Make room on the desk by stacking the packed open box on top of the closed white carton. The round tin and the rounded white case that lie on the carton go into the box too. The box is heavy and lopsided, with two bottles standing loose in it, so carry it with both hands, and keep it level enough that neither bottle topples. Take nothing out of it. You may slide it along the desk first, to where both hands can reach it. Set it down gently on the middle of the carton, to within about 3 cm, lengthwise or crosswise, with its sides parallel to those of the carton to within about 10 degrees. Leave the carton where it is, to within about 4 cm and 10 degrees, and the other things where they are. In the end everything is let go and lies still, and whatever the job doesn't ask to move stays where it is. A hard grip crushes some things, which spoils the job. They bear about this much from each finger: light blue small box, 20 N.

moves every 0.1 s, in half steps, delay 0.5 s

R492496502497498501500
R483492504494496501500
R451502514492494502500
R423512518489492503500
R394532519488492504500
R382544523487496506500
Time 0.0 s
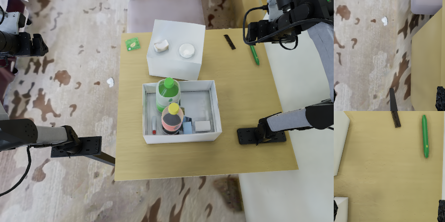C569 R577638371498590544600500506094 L382635361498588547600499506094

R375548531490498505500
R369544541496502507500
R365542543499502506500
R364542541499502506500
R366540537500500504500
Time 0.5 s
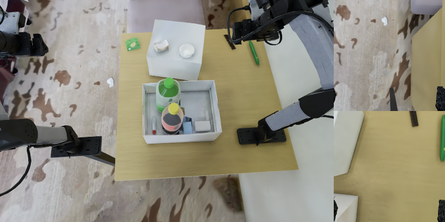C569 R561644374495594535599500515094 L382635361498588547600499506094

R368542534499500502500
R385536525498500499500
R404532518498500496500
R447524510494500494500
R478518501494500491500
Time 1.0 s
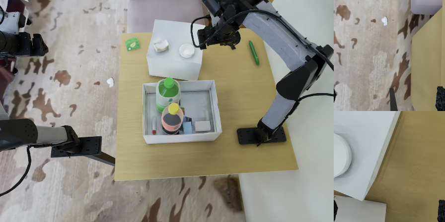C569 R534657380493596527598502520094 L382635361498588547600499506094

R504510493494502491500
R511506490495502492500
R510504492497502493500
R510504492497502493500
R510504492497502493500
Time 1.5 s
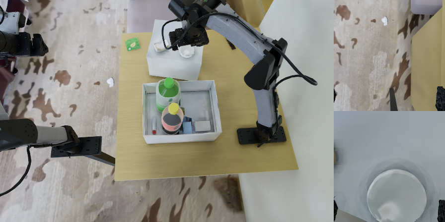C569 R513664386490596526597503524094 L382636361498588547600499506094

R510504492497502493500
R507502493497502493500
R505502496
hold
hold
hold
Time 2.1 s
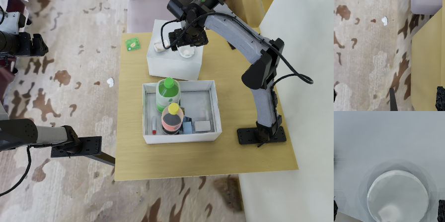C569 R514664385491596525597503524094 L382636361498588547600499506094

hold
hold
hold
hold
hold
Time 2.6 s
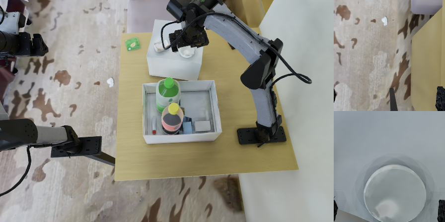C569 R515664384494597524597500523094 L382636361498588547600499506094

hold
R504508500497502501500
R509518501494502499500
R511530502490502496500
R511540502489502495500
R509548501489502495500
R509550501490502496500
R506542501494502499500
R501534506
R500528507498502503460
R500526507498502503460
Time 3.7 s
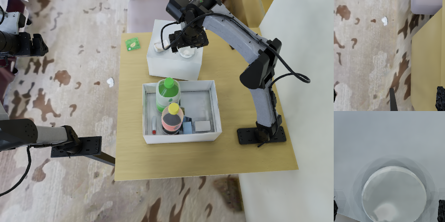C569 R515666384496597523597499523094 L382636361498588547600499506094

R507524507498502499473
R512524503495502497486
R512524503495502497486
R512524503495502497486
R512510503495502497490
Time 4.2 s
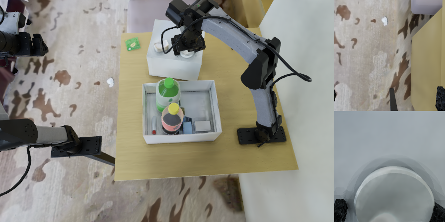C569 R515670384496598521597499523063 L382636361498588547600499506094

R512496503495502497490
R510494504
R510496504
R513498501
R513500501
R512500503
R510498504
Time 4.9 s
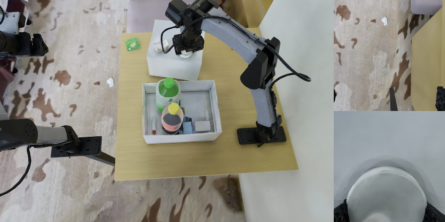C569 R514670384496598521597499523063 L382636361498588547600499506094

R510498504
R506498501
hold
hold
hold
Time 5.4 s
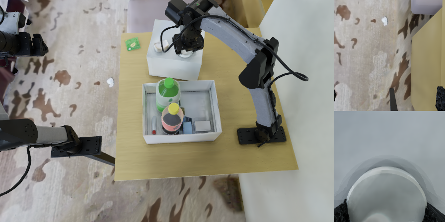C569 R515670384497598520597499523063 L382636361498588547600499506094

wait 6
R498486499501498503490
R498476499503500507490
R499460497505500508490
R501450494505500510490
R508430472506502513490
R517420447508504514490
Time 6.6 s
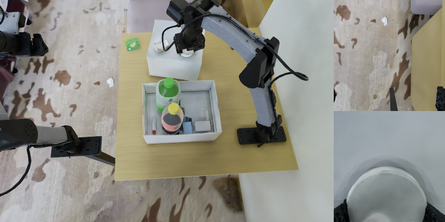C569 R516670384497598519598499522063 L382636361498588547600499506094

R527408406506506518490
R532404376503508518490
R526418356498508522490
R524438350492510521490
R528468348484512518490
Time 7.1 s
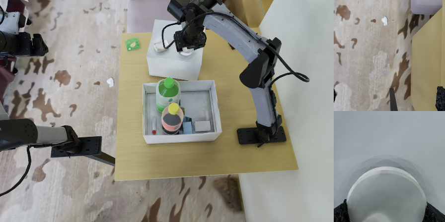C569 R517664383493598520598502522063 L382636361498588547600499506094

R524486350480512518490
R522510351472512518490
R518524353471512520490
R506554369471512520490
R490576388475512522490
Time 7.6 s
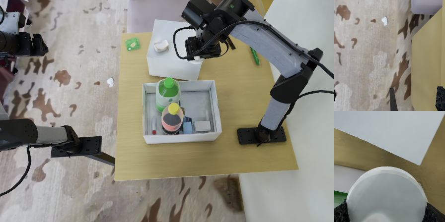C569 R523650359484597520597512520063 L382636361498588547600499506094

R469604432485512521490
R453620466494510517490
R441622492504510517490
R435618502511508516490
R437596506512506515490
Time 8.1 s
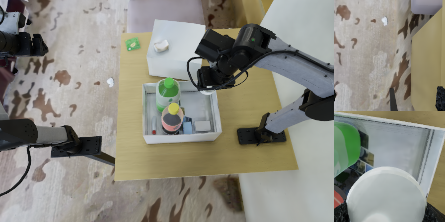C569 R531657327481598503597518514063 L382636361498588547600499506094

R443580512511506512490
R457556516513506510490
R468544513512506507490
R477530511512504507490
R483526508511504505490
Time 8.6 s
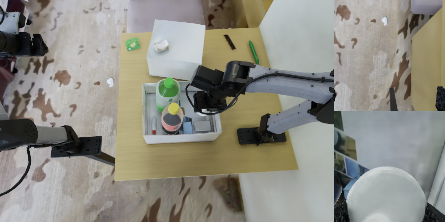C569 R527682321481598499598519510063 L382636361498588547600499506094

R489520507508504503490
R491516506508502503490
R494514506506502501490
R496512507506502501490
R497512505506502501490
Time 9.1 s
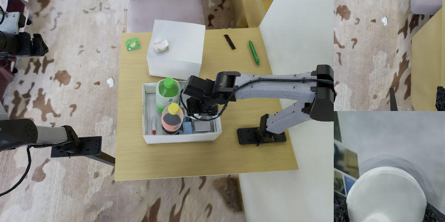C569 R523690322478598502597521509063 L382636361498588547600499506094

R497512505506502501490
R498510503
R496504502
R496502502
hold
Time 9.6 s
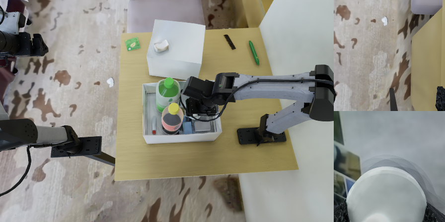C569 R522691322477597503597522509063 L382636361498588547600499506094

hold
hold
hold
hold
hold
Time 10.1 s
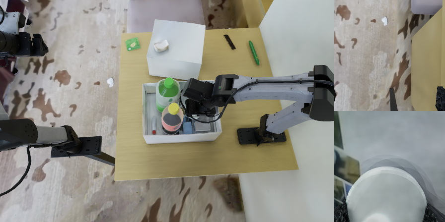C569 R522692323476597506597523508063 L382636361498588547600499506094

R503500499499500497514
R503500499499500497508
R503500499498500499505
hold
hold
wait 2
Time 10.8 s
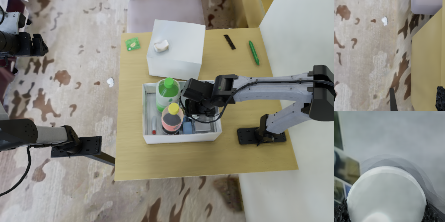C569 R522692323477597506597523508069 L382636361498588547600499506094

R500484500
R498470499
R497428498
R495388497500500504500
R496350495499498506500
R508334491497498505500
R528336503504496498500
R546348517511492490500
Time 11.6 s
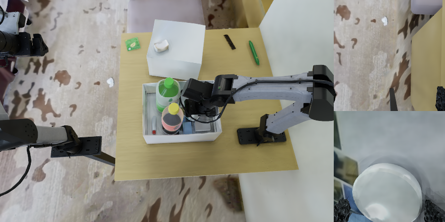C569 R522690323478597506597522508071 L382636361498588547600499506094

R557390559520488482520
R560430601529484476520
R540480633533482473511
R515502643536478475500
R479512644538476481500
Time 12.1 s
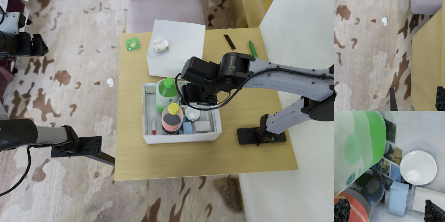C569 R517658324469595508595530510071 L382636361498588547600499506094

R452512646539476486500
R420510648541478495500
R404510648540482499500
R391510642539486501500
R382510637539488501500
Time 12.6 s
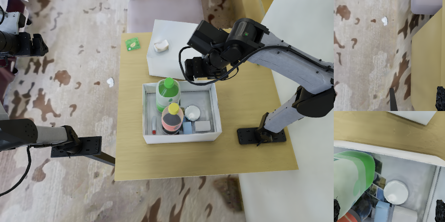C569 R523652347480596522597515519090 L382636361498588547600499506094

R390508620537492502500
R405508604532494501500
R436500576527496502500
R457494554522498502500
R478488536517498503500
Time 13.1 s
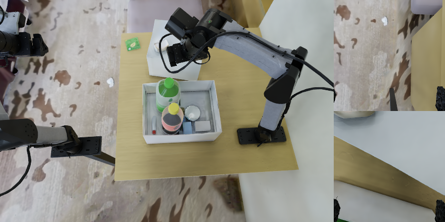C569 R505659371483592536595506531090 L382636361498588547600499506094

R483484527514498504500
R487486525511498505500
R486486522510500504500
R487486520510500504500
R487488520510500504500
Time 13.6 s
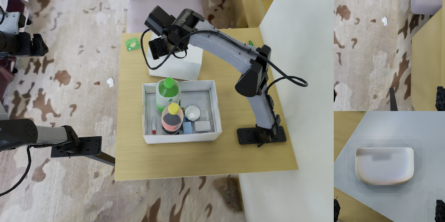C569 R493663382483587545594501534090 L382636361498588547600499506094

R493496515506500501500
R495498511
R496498507
R497498505
R498498503
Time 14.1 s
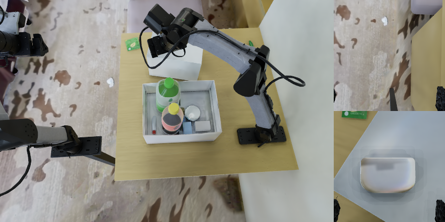C569 R492662384482586548594501534090 L382636361498588547600499506094

hold
hold
hold
R500508507
R497516512500498500500
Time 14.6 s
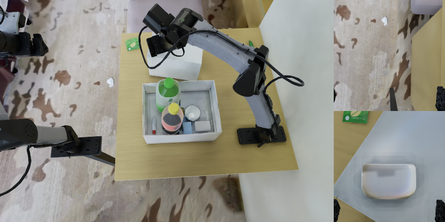C569 R491662385481585549594500535090 L382636361498588547600499506094

R496532521
R493548526499498497500
R495556523497498493500
R494556517497498493500
R499550506496498495500
R502540501
R504536498
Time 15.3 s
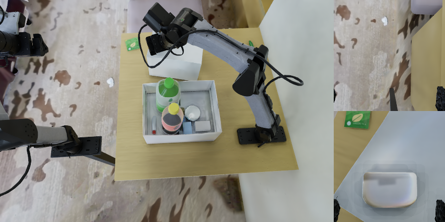C569 R490663388480584551594501535090 L382636361498588547600499506094

R504528498
R508528491495500497460
R510528487493500496460
R512528484490498494472
R516528482490498494486
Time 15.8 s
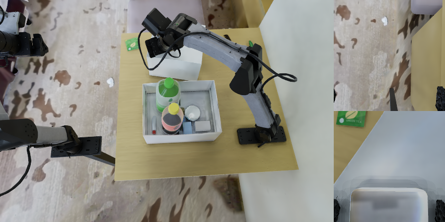C569 R489670391481584552594499535090 L382636361498588547600499506094

R514528481489498495486
R514528481489498495486
R514512481488498493490
R514498481488498493490
R514498481488498493490
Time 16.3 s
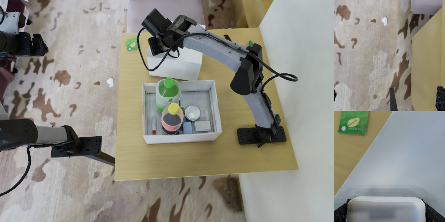C569 R488670392480582554594500535058 L382636361498588547600499506094

R509498485489498495490
R507502488490500496490
R505502491492500497490
R504502493494500499490
R503498492
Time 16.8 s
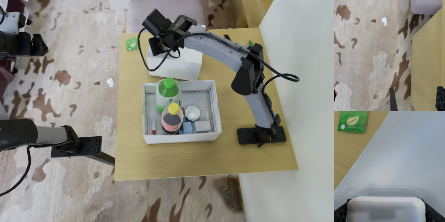C569 R489669392481583553594499535058 L382636361498588547600499506094

R501498494
R500498496
hold
hold
hold
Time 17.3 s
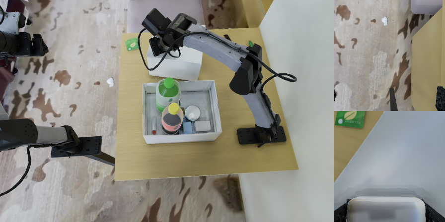C569 R490670391483584551593498536058 L382636361498588547600499506094

hold
hold
hold
R499488502502500504490
R499476502504500505490
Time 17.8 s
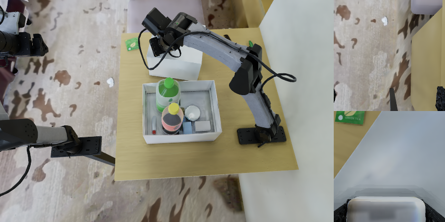C569 R490670390483585549593498536058 L382636361498588547600499506094

R503460499506500506490
R507444497506500509490
R531428477506500509490
R554414458505500508490
R585394428506502509490
R597374412508502514490
R602378396506504513490
R599390390506504513490
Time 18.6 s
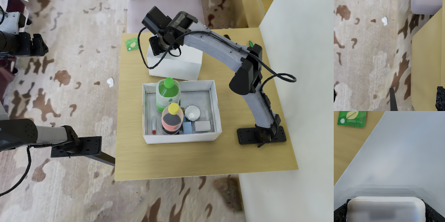C569 R490668390482585550593499536058 L382636361498588547600499506094

R594416375502502508490
R596438369498504503490
R590458363496508502490
R586472361494510501490
R568516371494512499490
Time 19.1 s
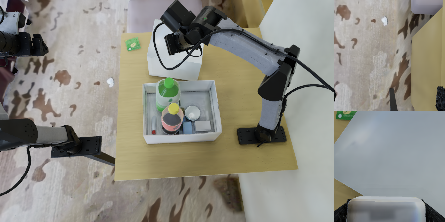C569 R507649376478583551594505533058 L382636361498588547600499506094

R551552391494514499490
R530600429497514498490
R511626460499514502490
R491632495504512509490
R474626512507508519490
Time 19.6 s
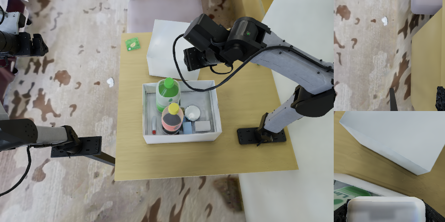C569 R519641348474584547594510534058 L382636361498588547600499506094

R466610521510504525490
R461602525511502528490
R460578522511500528490
R463562522509500524490
R466544517506498520490
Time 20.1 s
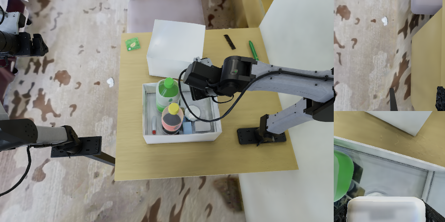C569 R525670337486590542596503528058 L382636361498588547600499506094

R475534513505498515490
R483522508505498510490
R490516505505498508490
R496512502504498505490
R502510501
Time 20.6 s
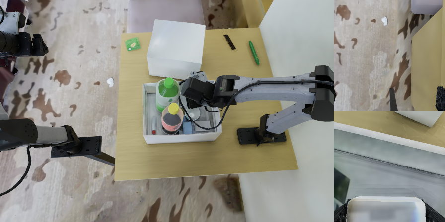C569 R521688340479587544596510526058 L382636361498588547600499506094

R504510500
R504510500
R507510500
R506506499
hold
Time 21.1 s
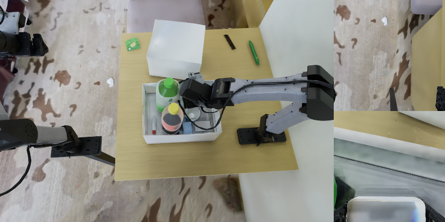C569 R519691341475586545596514526058 L382636361498588547600499506094

R499496502
R500496500
R502496501
R502496501
R502496501
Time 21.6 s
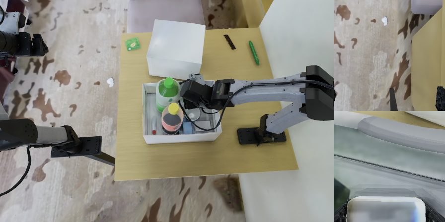C569 R519692341475586545596514526058 L382636361498588547600499506094

R502494501
R502494501
R502496501
R502496501
hold
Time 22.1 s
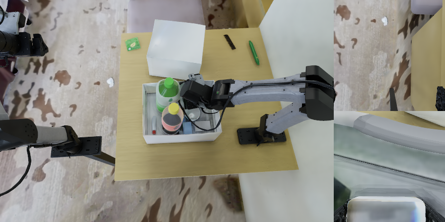C569 R519693341475585545595514527058 L382636361498588547600499506094

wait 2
R502498501500500500514 L511500493500500500460
R500498500500500500509 L525500487503500499460
R501486498500500500506 L560506464506500499477
R504476498 L586508445510498499500
R509442494 L610512429514494500500
R512410491 L615516425518488497500
R515374488 L612528426517482496500
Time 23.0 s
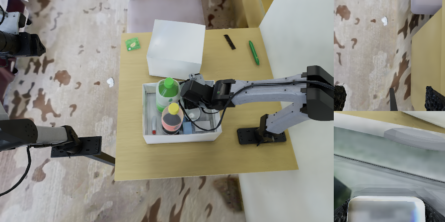C569 R519692341474585546595515527068 L383636361499588547600499505055

R522358483499500494500 L604534430518474494500
R542374474501504487500 L597534435519468495500
R559396466503510480500 L591536436519462495500
R598442452509524475486 L584536437521458497500
R625468446515536472486 L581538437521458497500
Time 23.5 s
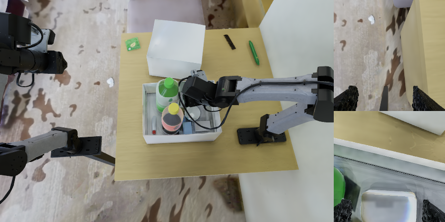C569 R519679341471583547595518527067 L410641345505587550600499491052

R632510457522540472492 L585542439522460499500
R627538477529544473500 L587538439524464499500
R598576513525540478500 L591530441526470495500
R564590537520530482500 L598520441527474491500
R534578544514520492500 L597520450527480491500
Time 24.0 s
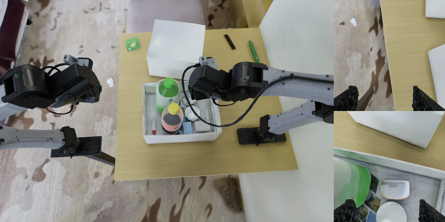C569 R524658336473581552596515525057 L436648329510583555599496489052

R506560544508512503500 L593524456528484494500
R492538532506506506500 L560534487525486497500
R489528526504502505500 L535538512521490497500
R491520515 L510540537517494496500
R494516513 L497550550514496500500
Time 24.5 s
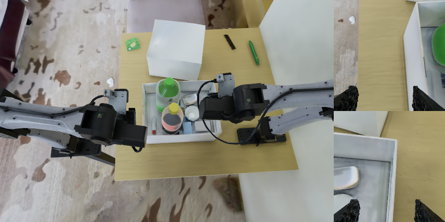C569 R542670332496576565600497509053 L461660312503578562600498498052

R499510509 L493548550512498503500
R503508507 L498532541511500502500
R504506505 L501514529511504502500
R507506504 L499504525511504502500
R507506504 L492498521511504505500
